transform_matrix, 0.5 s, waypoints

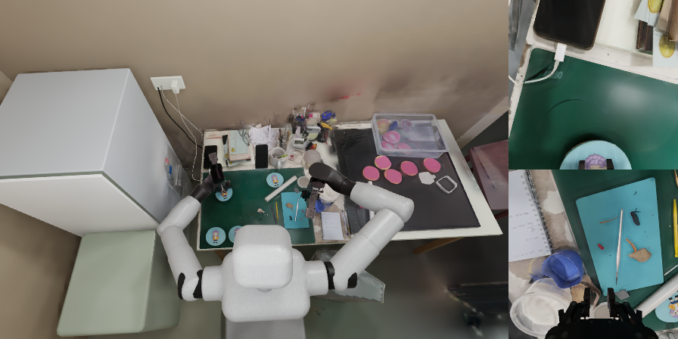R 396 -255 130, 1 1 -100, 28 96 1, 21. L 521 189 40, 15 3 -99, 27 -96 1, 27. Camera -90 19 1364, 48 -1 -88, -6 -100 -2
right matrix: -0.959 0.282 0.008 0.396 0.282 0.959 0.010 -0.255 -0.004 0.012 -1.000 0.130; gripper: 0.021
left matrix: 0.953 0.265 0.145 0.521 0.264 -0.964 0.028 0.189 0.147 0.012 -0.989 0.040; gripper: 0.027

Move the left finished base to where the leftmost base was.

right matrix: -0.960 0.281 0.008 0.396 0.282 0.959 0.011 -0.255 -0.004 0.013 -1.000 0.131
left matrix: 0.954 0.265 0.140 0.518 0.263 -0.964 0.036 0.197 0.144 0.002 -0.990 0.024; gripper: 0.024
